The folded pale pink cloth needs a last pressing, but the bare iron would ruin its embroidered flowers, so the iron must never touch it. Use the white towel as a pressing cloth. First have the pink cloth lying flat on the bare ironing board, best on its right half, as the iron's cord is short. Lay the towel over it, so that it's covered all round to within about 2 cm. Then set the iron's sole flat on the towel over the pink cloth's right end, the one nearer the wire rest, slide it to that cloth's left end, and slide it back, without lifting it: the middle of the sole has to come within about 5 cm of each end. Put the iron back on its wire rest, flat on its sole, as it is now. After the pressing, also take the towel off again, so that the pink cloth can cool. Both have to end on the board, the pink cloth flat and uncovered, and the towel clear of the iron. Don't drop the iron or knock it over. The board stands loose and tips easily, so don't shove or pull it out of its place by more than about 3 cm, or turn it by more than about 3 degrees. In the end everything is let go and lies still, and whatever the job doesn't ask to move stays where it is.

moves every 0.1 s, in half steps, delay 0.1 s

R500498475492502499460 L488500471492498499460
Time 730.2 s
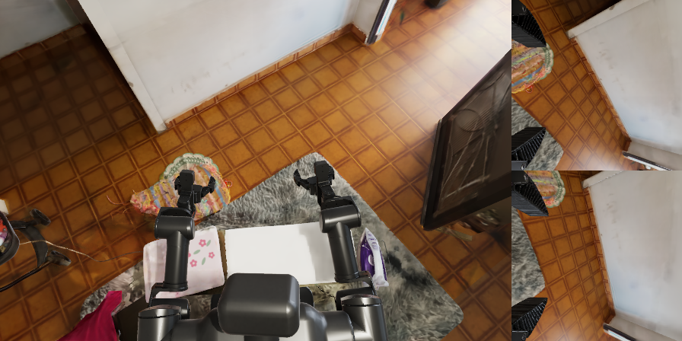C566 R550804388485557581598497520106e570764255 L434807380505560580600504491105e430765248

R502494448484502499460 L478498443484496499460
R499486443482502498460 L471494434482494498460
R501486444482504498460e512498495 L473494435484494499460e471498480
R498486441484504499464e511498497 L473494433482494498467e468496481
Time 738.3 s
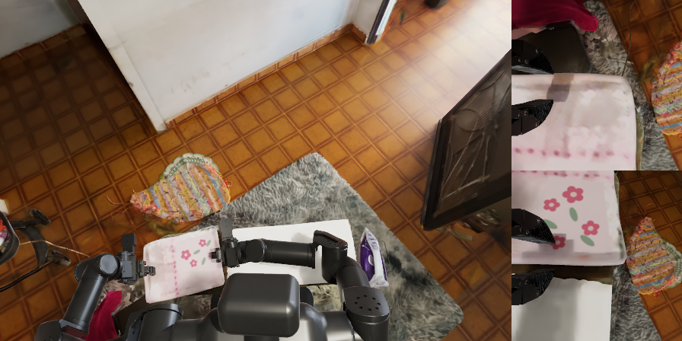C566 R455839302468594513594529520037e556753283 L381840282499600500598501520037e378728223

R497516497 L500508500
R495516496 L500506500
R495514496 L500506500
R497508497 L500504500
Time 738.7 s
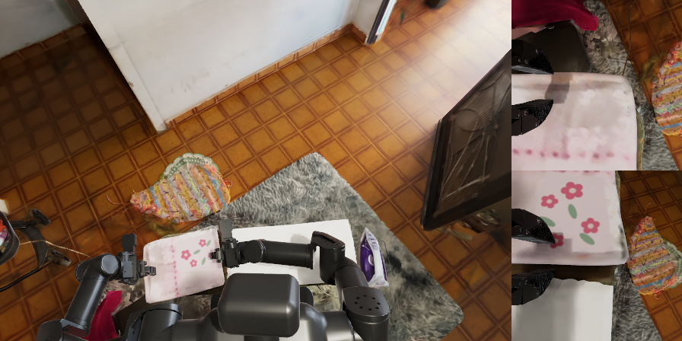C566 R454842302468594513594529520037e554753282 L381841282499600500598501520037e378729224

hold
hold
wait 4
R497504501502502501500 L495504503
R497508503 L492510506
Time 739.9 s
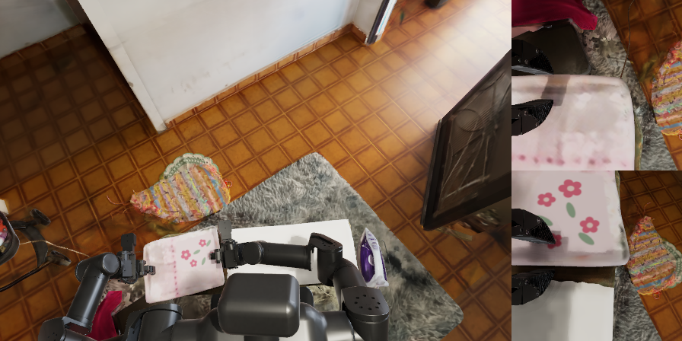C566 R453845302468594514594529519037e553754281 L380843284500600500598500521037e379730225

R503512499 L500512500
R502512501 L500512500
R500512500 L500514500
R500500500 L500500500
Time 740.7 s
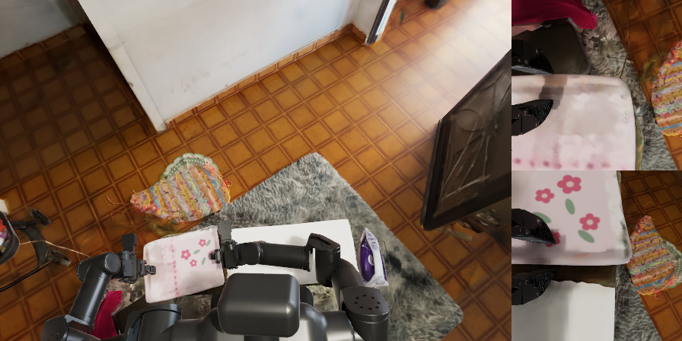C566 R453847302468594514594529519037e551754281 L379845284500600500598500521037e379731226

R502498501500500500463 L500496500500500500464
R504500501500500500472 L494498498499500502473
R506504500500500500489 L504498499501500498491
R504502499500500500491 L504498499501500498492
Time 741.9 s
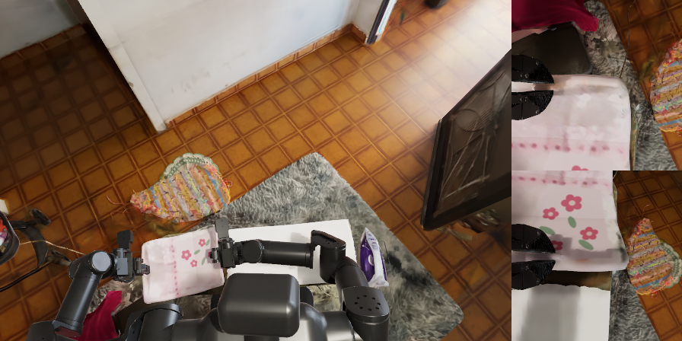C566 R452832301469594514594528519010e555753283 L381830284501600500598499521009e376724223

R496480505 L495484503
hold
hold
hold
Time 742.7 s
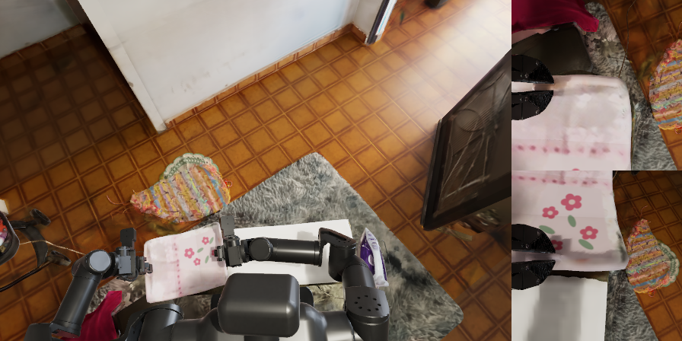C566 R459826302468594514594529520010e563751284 L388825284499600500598501520009e375723222

R544494501 L544498506
R558494504501502498491 L558496508
R578498504499504496491 L578496512
R575496503499504496491 L575498513501504498492
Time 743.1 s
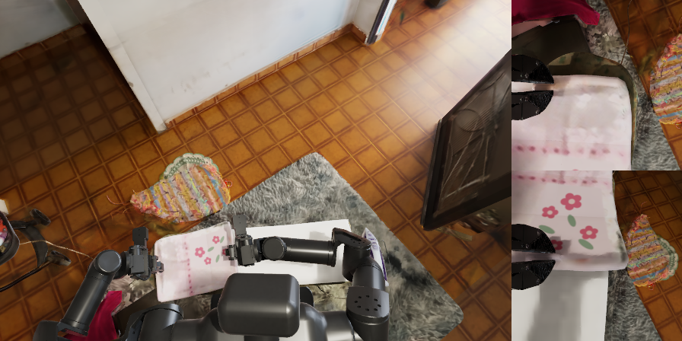C566 R470826303469594514594528519010e573750283 L399825285499600500598501520009e377727222

R576498505500504494491 L574500517
R574498505500504494491e553494477 L574498517503504499492
R575498503500504494491e555492473 L574498517503504499492
R575500503502504494491 L574498517500504500492
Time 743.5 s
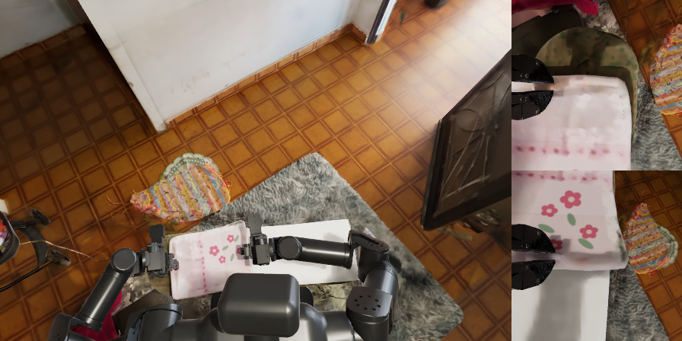C566 R485825304474595515596524517010e585748281 L413825287500600500598500518009e381733224

R575500503502504494491 L574498517500504500492
R575500503500504494491 L576498518503506499492
R575498503500504494491 L576498518
R574498505502504494491 L574498517501504498492e516520536
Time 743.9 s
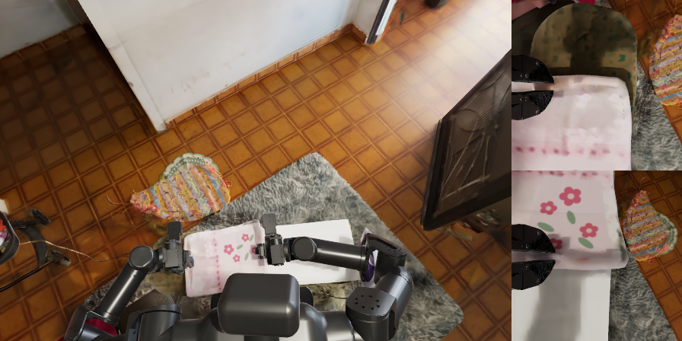C566 R502825304479596516597519514010e596743277 L430824290500600500599500515009e387741229

R575500503500504494491 L576498518e514516542
R575500503501504492491 L570498518502504501492
R575498503501504492491 L574498517502504501492
R575498503502504494491 L574498517500504500492e527522542
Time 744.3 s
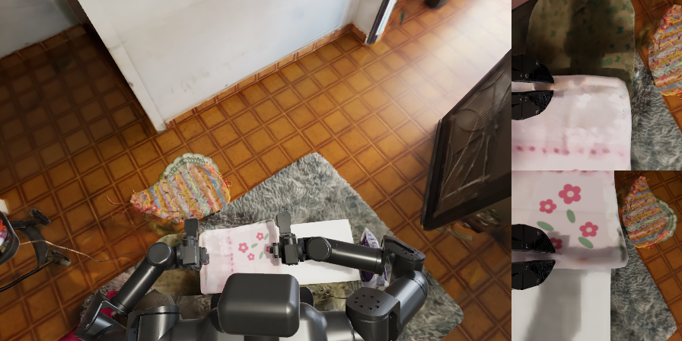C566 R515825305484597517598515512010e605738274 L443824293500600500599500513009e391746235

R577500503502504494491 L574498517500504500492e522514549
R577500503500504494491 L570500516502506501492
R575500503500504494491e534474471 L572500517
R575498503501504492491e533474469 L572500517500504500492
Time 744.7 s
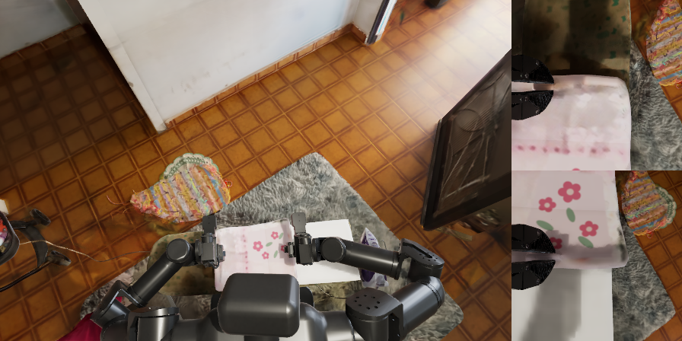C566 R531826306488598518599510509010e613732269 L458824296500600500600500510009e397750243

R575500503501504492491 L572500517e521498565
R544500501 L540498513e502486553
R546500502501502496491 L540498513502504501492
R560498502501502496491 L553500513
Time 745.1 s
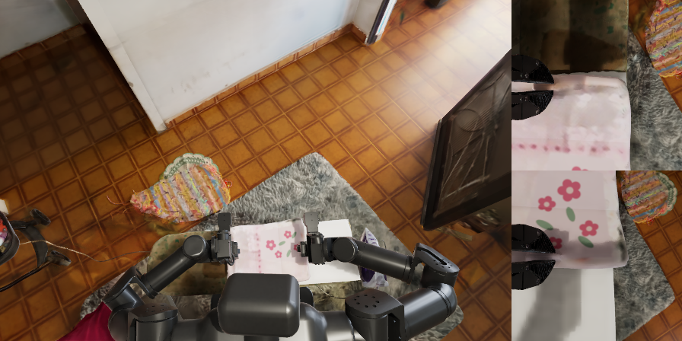C566 R542826307492598519600506507010e618727265 L470824298501600500600499508009e402752252

R579500502501504492491 L575500515500504500492
R546500502 L541500511e515488553
R545500504 L540498513
R560498504501502496491 L553500513501502503492
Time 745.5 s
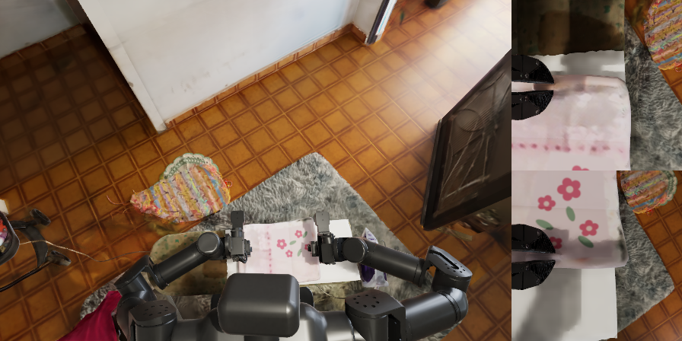C566 R553825307496598519600504505010e622721262 L481824300501600500600500506009e408752261

R583500503501504492491 L575498515e551500552
R547500502 L541500511
R551500504 L541500509
R562500503 L556502507e542496539
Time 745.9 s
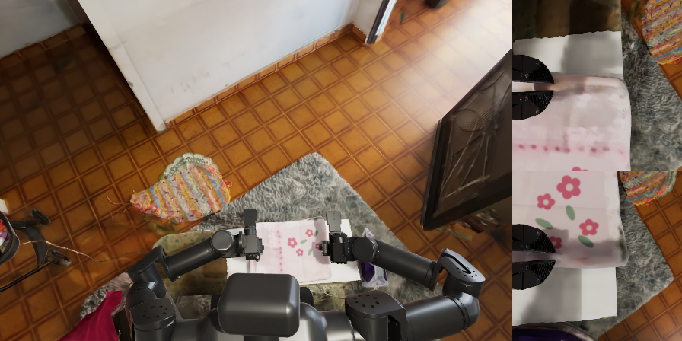C566 R565825308498598519600501504010e626715259 L492824301500600500600500505009e415752268

R585502504 L575498509e555494545
R549500503 L539500508
R550500501 L540502506
R560502502 L554502507e547488536
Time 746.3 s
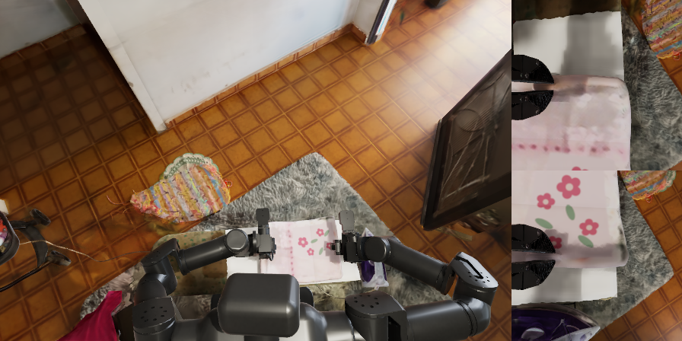C566 R576825308498598519600501504010e628709256 L503824302500600500600500505009e424752274

R585502504 L575498509e561484545
R551500504 L541500511
R547516502 L536518507
R551530504 L546534506
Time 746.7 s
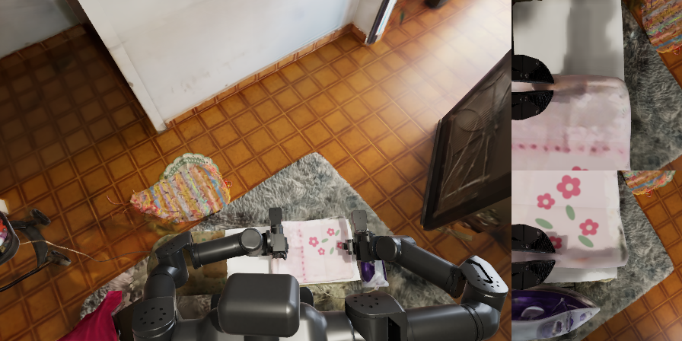C566 R587826309498598520600501504010e630705253 L515825303500600500600500505009e433750280

R566538498 L558534504e559484527
R541522496 L530520503e532476531
R519526500 L501526509
R506534502 L494536506
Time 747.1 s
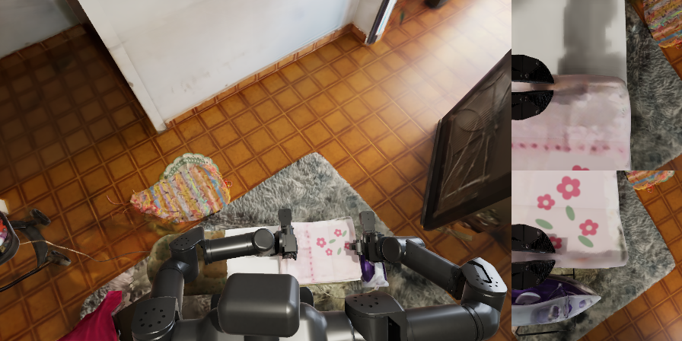C566 R596832309499598520600501504010e630705253 L523830303501600500600499505009e441748283

R504538495 L493538502
R504530495 L496532501
R503524497 L496526501e506492508
R501520496 L497520501e505490512
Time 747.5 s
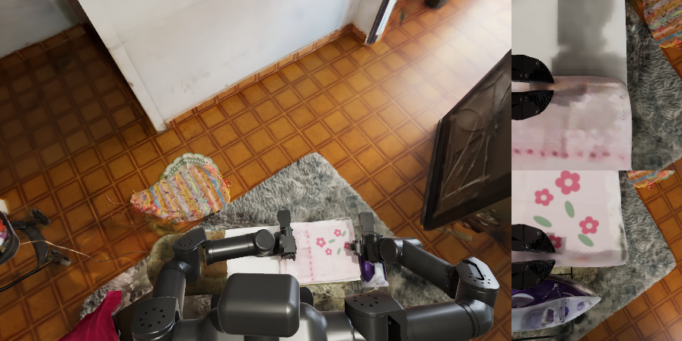C566 R597837310499598520600500504010e629709254 L523837303500600500600500505009e443749283

R499518496 L498516506
R499516497 L499514504
R497516497 L499514504
R497516495 L499516502
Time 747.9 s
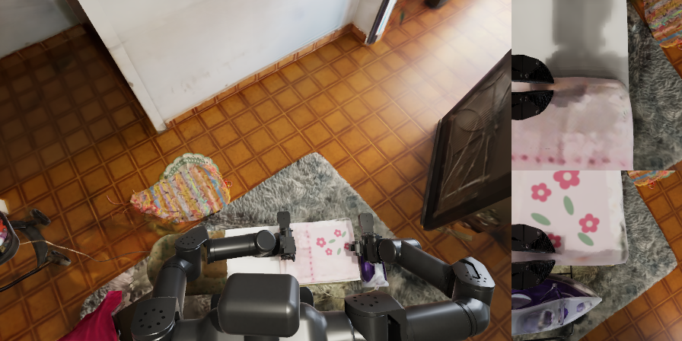C566 R597840310499598520600500503010e628711255 L522840303500600500600500505009e444748284

R497512495 L499512502
R495508494 L499504502
R495504496
R495504496
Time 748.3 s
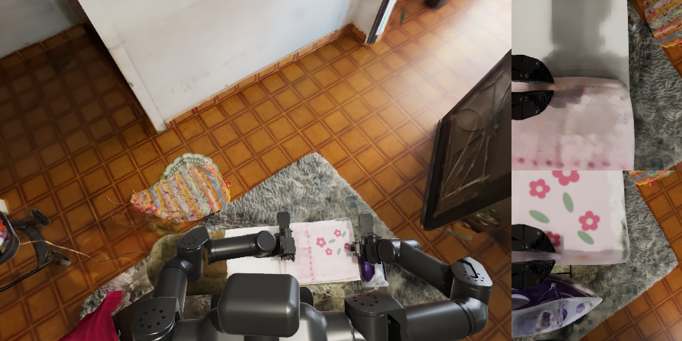C566 R598842310499598520600500503010e627712255 L522842303500600500600500505009e444748283

R495502496
R495502496
R495502496
R495502496
R495502496
R495502496
R495502496
R497500497 L499500502500502500516
R497500497 L500500500500502500516
R497500497 L500500500500500500514
L501500498500500500506
R503498503
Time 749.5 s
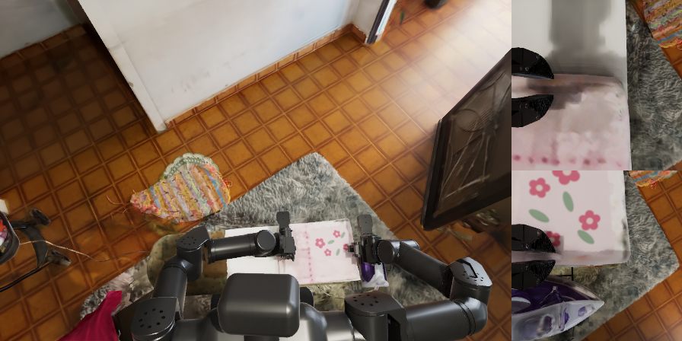C566 R597843309499598519600501504010e627712255 L522842304500600501600500505023e444748284

R503498503
hold
hold
L487464496
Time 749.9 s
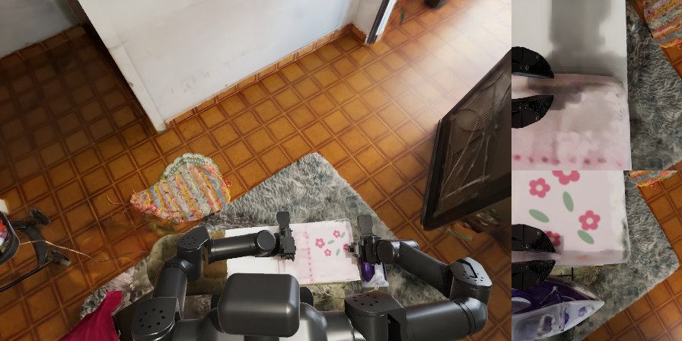C566 R597843309499598519600501504010e627712255 L522842304500600501600500505024e443748284

L474428496
L453444502
L439478502
L428500496
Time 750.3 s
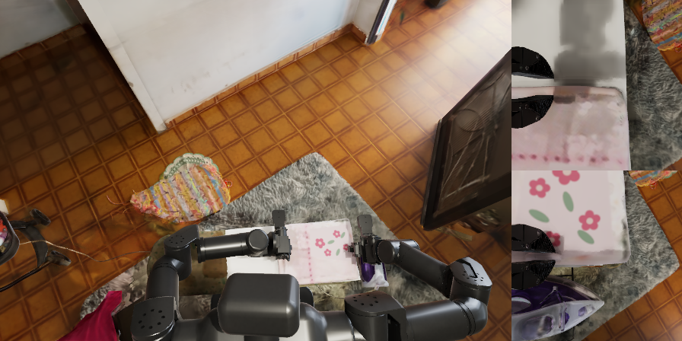C566 R597843309499598519600501504010e627712255 L515833302500600500600500505024e435746284

L432500495500498500512
L432500495500498500512e435478498
L432502497500498500510e437474499
L429502498
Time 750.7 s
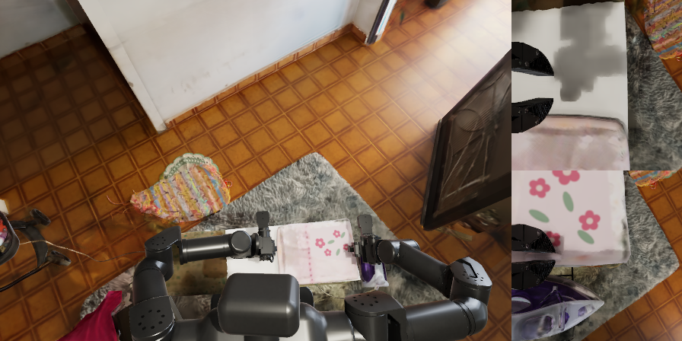C566 R597842309499598519600501504010e627712255 L501833301500600500600500506034e421744283

L426504495
L428504494
L430502495500498500500
L430502497
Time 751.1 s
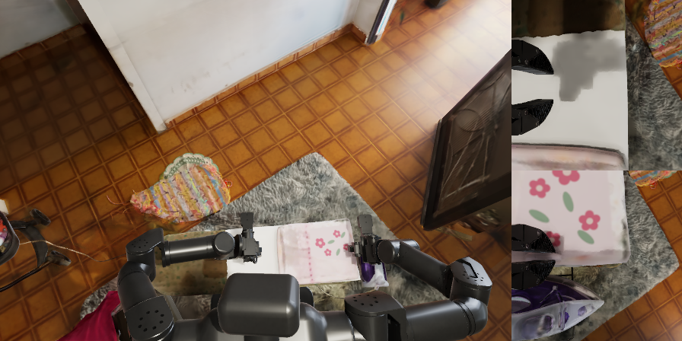C566 R597842309499598519600501504010e627712255 L487834300500600500600500506036e409740280

L430504497
L430508497500498500500
L432510495
L436510496
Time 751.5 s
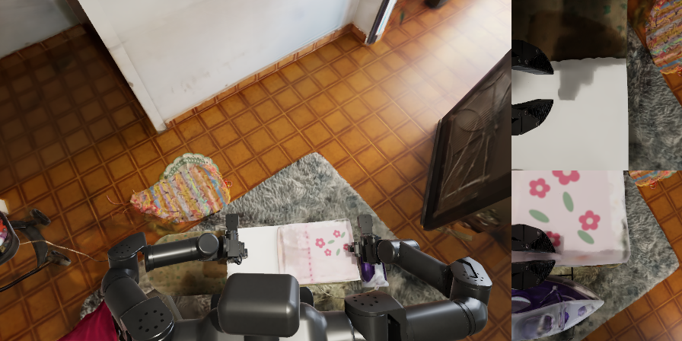C566 R597842309499598519600501504010e627712255 L473835299500600500600500508036e399736275

L459506497
L479518500
L493528502
L492532499
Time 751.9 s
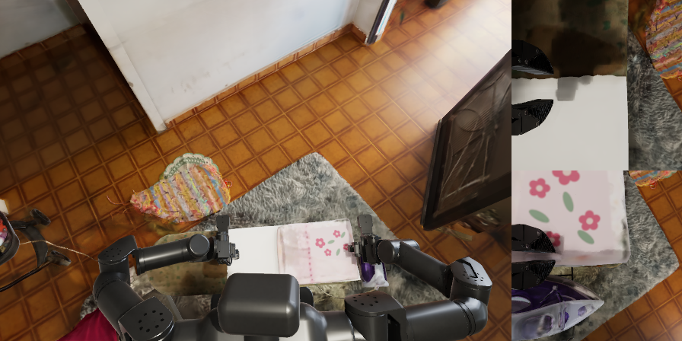C566 R597842309499598519600501504010e627712255 L466838299500600500600500508036e395734273

L492526498
L492522498
L494518500
L496518501
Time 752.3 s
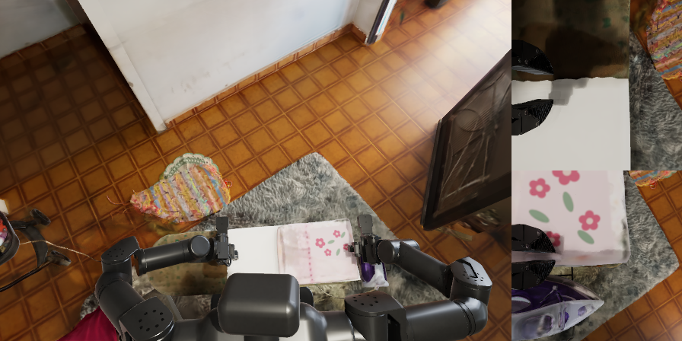C566 R597842309499598519600501504010e627712255 L465842299500600500600500508036e396735272

L496516501
L496516499
L496514499
L498508499
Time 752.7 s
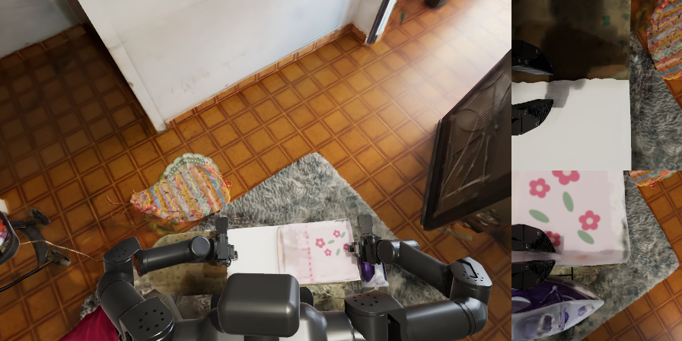C566 R597842309499598519600501504010e627712255 L464845299500600500600500508036e397736272

hold
hold
hold
L499506497502496501500
L500510494
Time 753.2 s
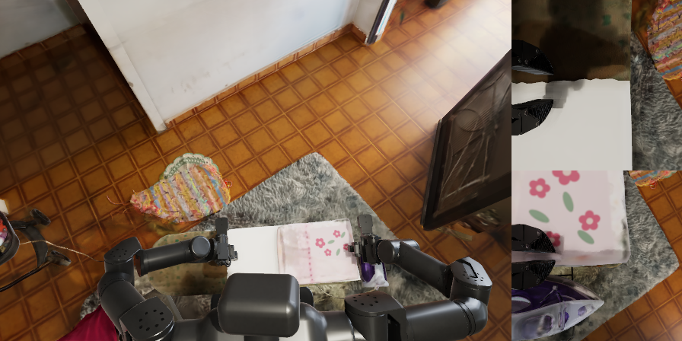C566 R597842309499598519600501504010e627712255 L464846299500600500600500508036e397736272

L501510490500496500500
L499512496
L500514500
L500510500
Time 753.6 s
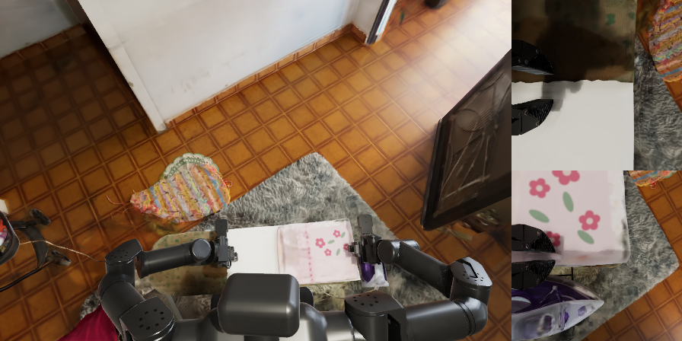C566 R597842309499598519600501504010e627712255 L464848298500600501599500510036e398738271

L501510498
L500514500
L500500500
L500500500
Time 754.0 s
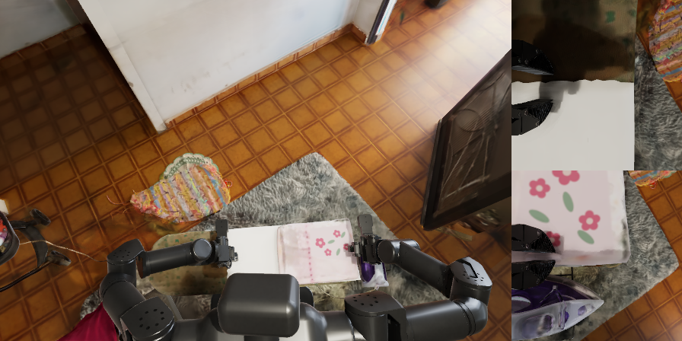C566 R597842309499598519600501504010e627712255 L464850298500600501599500510036e398738272

hold
L500500500
L498498499
L498496499
hold
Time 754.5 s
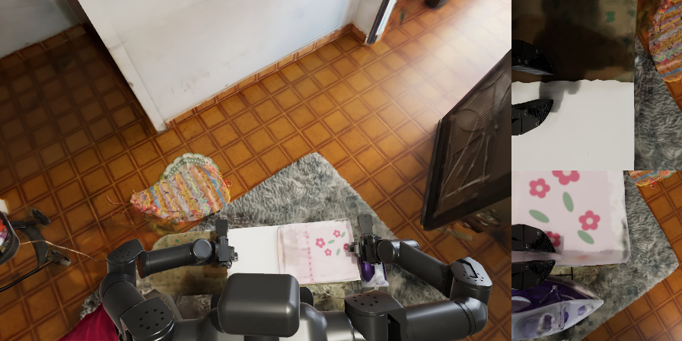C566 R597842309499598519600501504010e627712255 L464849298500600501599500510036e398738272

L498496499500500500464
L498496499500500500464
L496498501500500500474
L502498501500500500492
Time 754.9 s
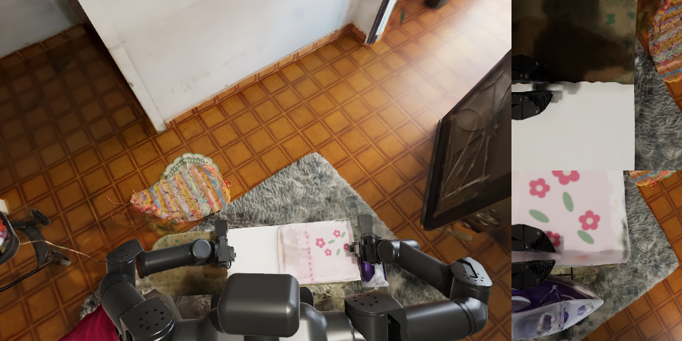C566 R597842309499598519600500504010e627712255 L464849298500600501599500510009e398738271

L502498501500500500492
L502498501500500500492
L499488502
L497478501
L487472500
L477470499
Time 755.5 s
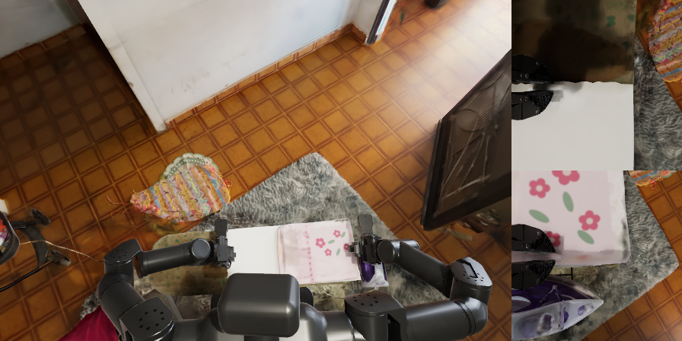C566 R597842309499598519600500504010e627712255 L464845298500600501599499510009e396736271

L479482500
L489494503
L497498503
L497498503
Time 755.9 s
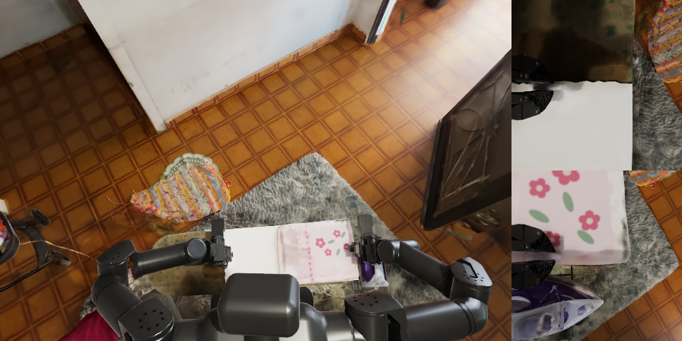C566 R597842309499598519600500504010e627712255 L461843297500600501599500510009e394734270

L497500501
L497500501
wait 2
L467500498
L439500495
L418500493
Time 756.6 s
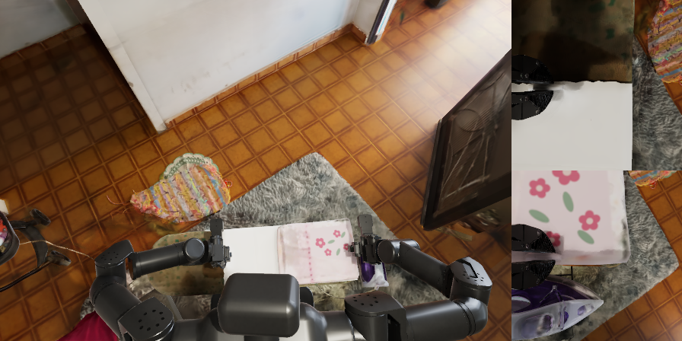C566 R597842309499598519600501504010e627712255 L458843297500600501600500510009e392733269

L425500491
L425500491
L423500490
L423500490
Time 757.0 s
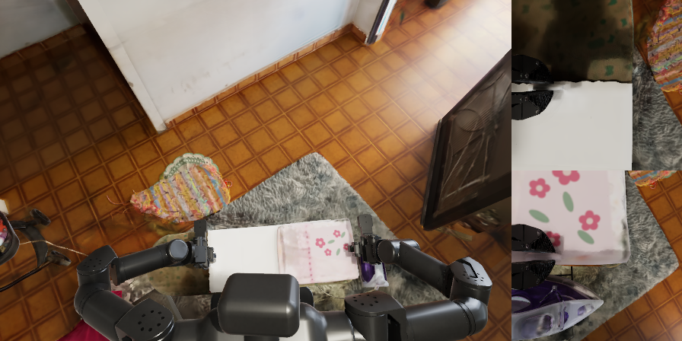C566 R597842309499598519600501504010e627712255 L443843296500600501599500510009e384727264

L421500490
L421500492
R500502500 L421500492e477480466
L421500492e479482466
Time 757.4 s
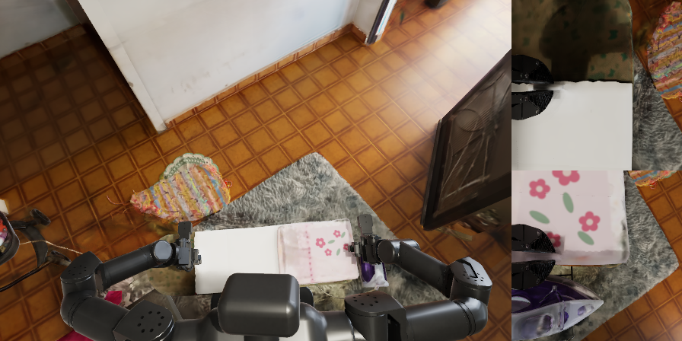C566 R597842309499598519600501504010e627712255 L426842295500600501600500509009e378721257

R500502500 L421502490
R500504500 L421502492
R498504499 L421500492
L421500492
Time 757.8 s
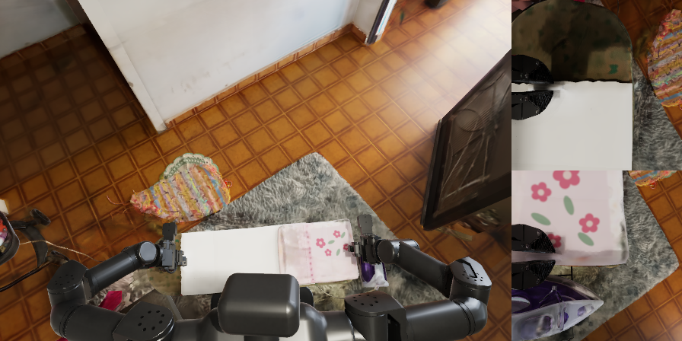C566 R597843309499598519600501504010e627713255 L413843293500600501600499510009e375717253

R498504499 L421500492
R498504499 L420500489
R499504497 L419500491
L420502489
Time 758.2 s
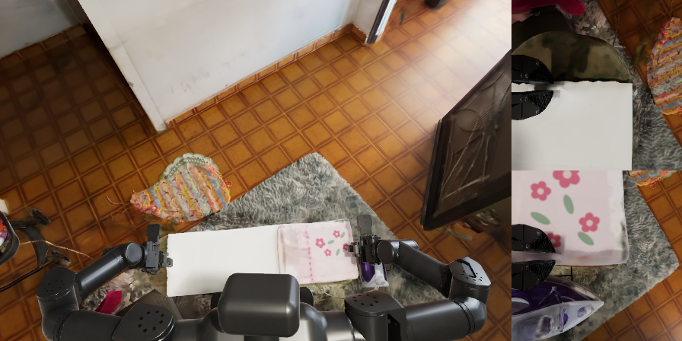C566 R597843309499598520600500504010e627713255 L398842292500600501600499510009e373713249

R498504499 L423504490
R498504499 L428506490
R496502499 L452504493
R496502499 L462510494
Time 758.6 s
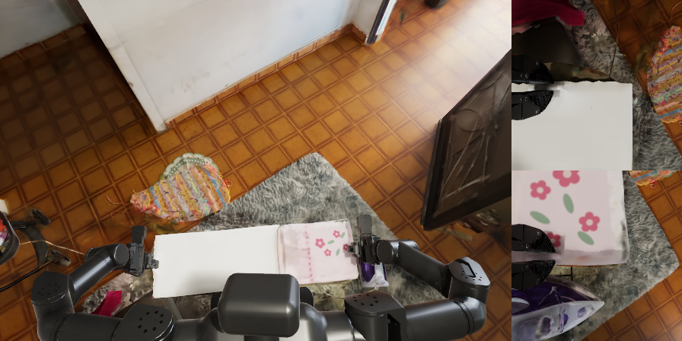C566 R597844309499598520600500503010e627713256 L385843291500600501600500510009e372711247

R496502499 L468514494
R496502499 L467516492
L475514492
L481512494
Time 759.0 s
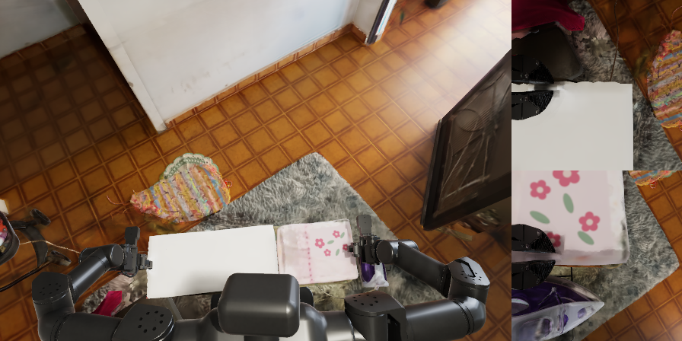C566 R597844309499598520600500504010e627713256 L378845290500600501599500510009e372712247

L483510495
L485508495
L487508494
R500502500 L487508494
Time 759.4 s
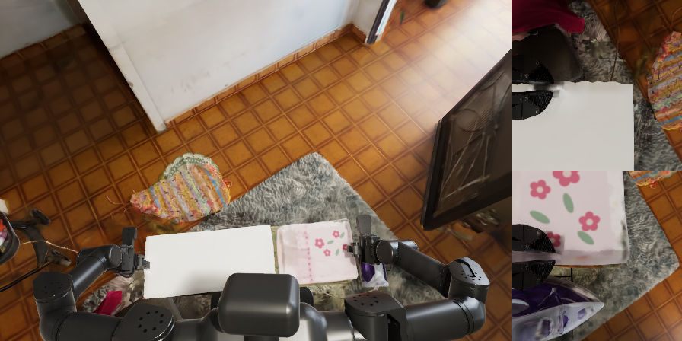C566 R596844309499598520600500504010e627714256 L375847290500600501599500510009e373713248

L487508494
L491506495
L497504495
L501502496
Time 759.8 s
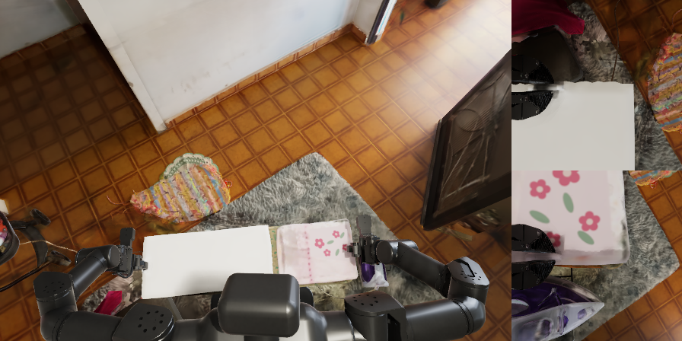C566 R596844309499598519600500504010e627714256 L373848290500600501599500510009e373713248

L501502496
L501502496
L501502496
L501502496
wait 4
R500500500500500500515
R500500500500500500515
R500500500500500500513
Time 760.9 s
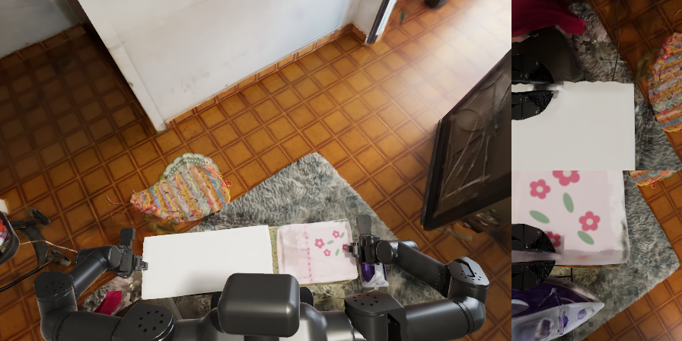C566 R596844309499598519600501504014e627714256 L373848289500600501599500510009e373713248

R501500498500500500506
hold
hold
hold
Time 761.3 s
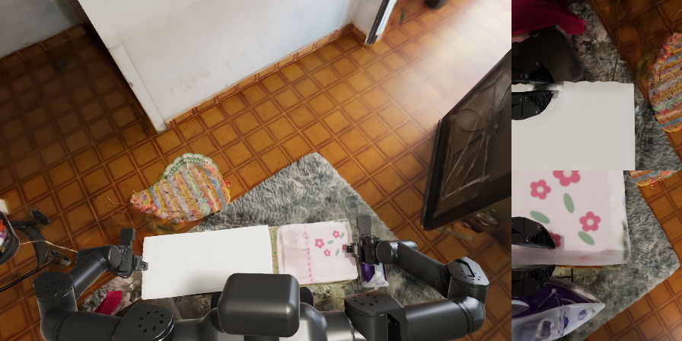C566 R596844309499598519600501504023e627714256 L373848289500600501599500510009e373713248

hold
R485456500
R471414499
R448430506500498500500
